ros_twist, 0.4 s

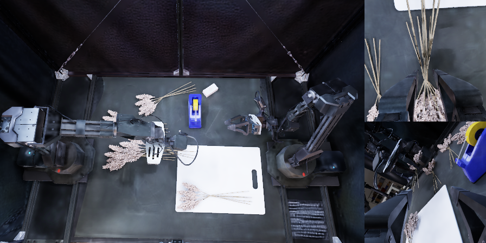R 133 -196 121, -1 100 -1, 59 0 -81, 54. L 29 89 116, -2 -3 -100, -100 3 2, 19. Camera -168 -18 971, 34 1 -94, 2 -100 0

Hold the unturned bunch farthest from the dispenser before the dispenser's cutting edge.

right_twist: {linear: {x: 0.000, y: 0.000, z: 0.000}, angular: {x: 0.00, y: 0.00, z: 0.00}}
right_gripper: {position: 0.055}
left_twist: {linear: {x: 0.174, y: -0.162, z: 0.006}, angular: {x: 0.00, y: 0.15, z: 0.07}}
left_gripper: {position: 0.000}
